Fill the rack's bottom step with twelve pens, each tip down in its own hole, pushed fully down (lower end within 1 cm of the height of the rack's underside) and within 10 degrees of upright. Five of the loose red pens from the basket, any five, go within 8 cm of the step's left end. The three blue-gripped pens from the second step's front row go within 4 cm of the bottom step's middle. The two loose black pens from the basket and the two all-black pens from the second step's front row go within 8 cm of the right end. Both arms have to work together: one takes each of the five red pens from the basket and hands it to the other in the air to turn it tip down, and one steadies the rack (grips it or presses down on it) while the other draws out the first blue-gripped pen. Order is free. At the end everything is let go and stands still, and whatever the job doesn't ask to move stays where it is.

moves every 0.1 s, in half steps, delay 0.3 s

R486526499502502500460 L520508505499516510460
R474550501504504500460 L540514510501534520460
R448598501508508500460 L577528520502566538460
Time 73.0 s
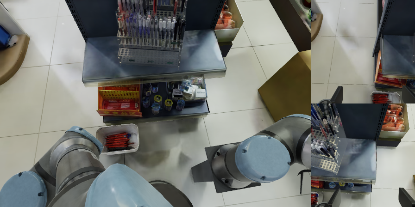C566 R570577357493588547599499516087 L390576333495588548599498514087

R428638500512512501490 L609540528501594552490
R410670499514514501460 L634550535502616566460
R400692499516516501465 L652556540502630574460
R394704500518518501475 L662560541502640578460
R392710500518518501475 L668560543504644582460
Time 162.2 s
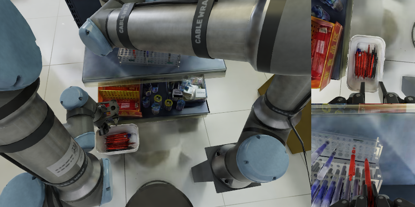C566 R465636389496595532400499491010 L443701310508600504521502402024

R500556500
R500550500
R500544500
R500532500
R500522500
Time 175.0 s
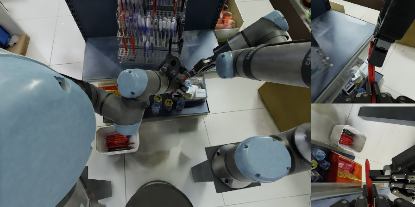C566 R532652346427566485445429456010 L526658342555571544562500422007

R478490507502506492490 L450502463500500502507
R457482516507512484490 L432506454500502504500
R414464529512522469490 L416520451497506510500
R380450542516532457490 L404534453493510516500
R349436552521540447490 L379556447489518523500
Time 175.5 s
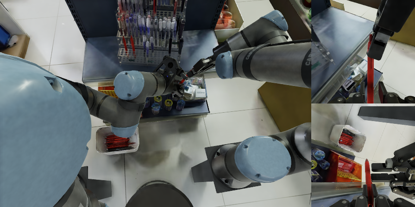C566 R530651347428568486443430456010 L522659339555571543562500422024

R329426561523546441490 L357576444486522531500
R316416566525550439490 L335590439482528539500
R310410568527552437490 L321600434482530543500
R318412562527548439490 L313606430480532545500
R327416557527546441490 L310608428479532547500
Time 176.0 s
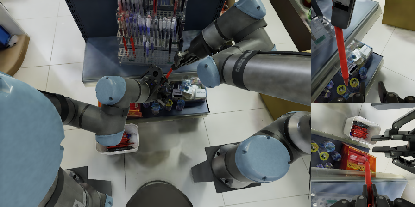C566 R513646353445583501423449462010 L506666333550578537557503418024

R349428550523538449490 L308610428479534547500
R370438543520534455490 L308610428477534547500
R391452548516528463490 L311606430478532545500
R409462555514524467490 L317602432480532543500
R432478570511518475490 L339592437482528539500
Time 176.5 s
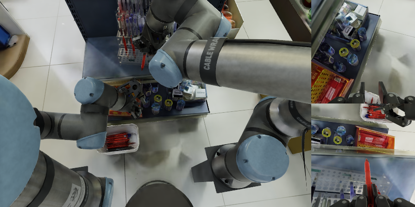C566 R487634362476595522404481479010 L478682323534591522542506409024

R452490582509514480490 L357580444484524535500
R471504593507510486490 L388562458487520527500
R487512599502506492490 L414548467489514521500
R497516592 L443530479493510514500
R504516580 L465518488496506508500
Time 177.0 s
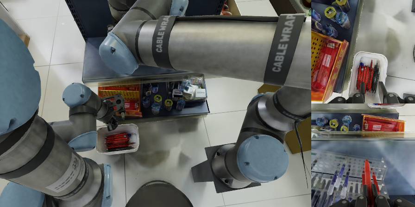C566 R473629372495595531401498490010 L451698313514599508525504403024

R503512556 L480510493498504504500
R502508536 L490504497
R501504520 L496502500
R501502510
R500502506
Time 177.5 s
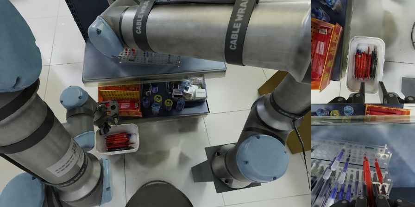C566 R473631383497595531400500492010 L444701310509599504521502402024

R500500500
hold
hold
hold
hold
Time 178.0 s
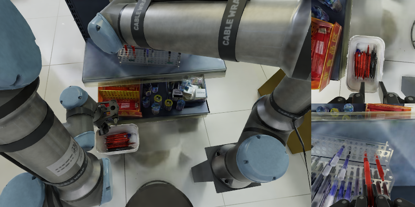C566 R473631385497595531400500492010 L443701310509600504520502402024

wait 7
R502512502
R502524500
R502538500
R502552500
R500560500
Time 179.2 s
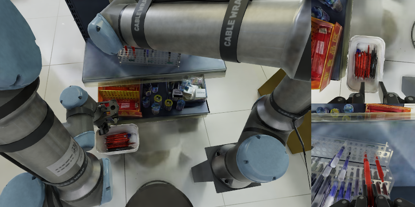C566 R473631385497595531400500492010 L443701310509600504521502402024

R500566500
R500568502
R500568502
R500562500
R500556500
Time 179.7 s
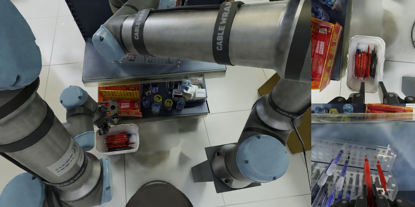C566 R473638385497595531400500492010 L444701310509600504521502402024

R500550500
R500544500
R500532500
R500522500
R500514500
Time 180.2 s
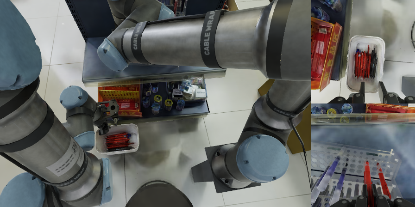C566 R473647385497595531400500492010 L444701310509600504521502402024

R500508500
R500504500
hold
hold
hold
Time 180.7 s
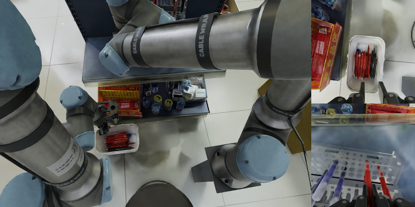C566 R473650385497595531400500492010 L444701310509600504520502402024

hold
R500496500502500500514
R500494500502500500506
R500476496502500500506
R499458490502500500506
R499438484 L490524499496502502500
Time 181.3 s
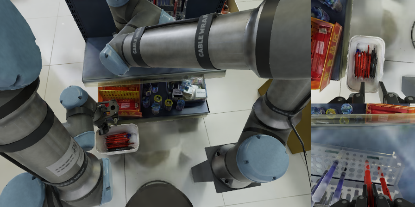C566 R473651385497595531400500492010 L444701310509600504520502402024

R499424480500498502500 L480550499492504502500
R510426470498496508500 L462596498484508503500
R520432461497492512500 L448636499478510505500
R539446444493486522500 L436672497474514505500
R560458429490480530500 L430694496470516506500
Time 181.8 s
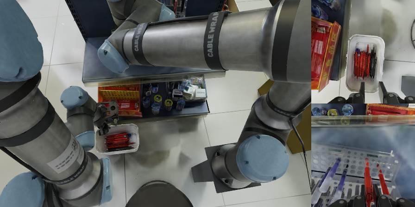C566 R474644383497595532400500492015 L443704310509600502520500402024

R585472414486472539500 L432710492470516506500
R605484403484466545500 L435720488472514504500
R621504404483464549500 L445726487476512505500
R633520407483462551500 L453728483480510503500
R653540408481460557500 L463722482484508503500
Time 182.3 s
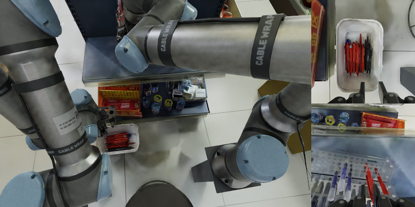C566 R480637374484595527402488484015 L434728310506599488513488402024

R669554409481456561500 L471716480486506503500
R677562409481456563500 L479692483490506501500
R681564412481454563500 L483670483492504502500
R665558419483460559500 L489634487494504502500
R650552428483464553500 L491604489
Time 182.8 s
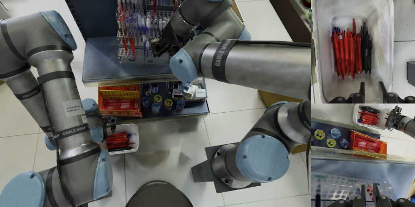C566 R502641361455589510414460468015 L427761309503597478508478403024

R617540444488472543500 L494568492
R590532457490480536500 L496542496
R560520471495488524500 L498524498
R535512482497492514500 L498512498
R519506491498496508500 L498506498
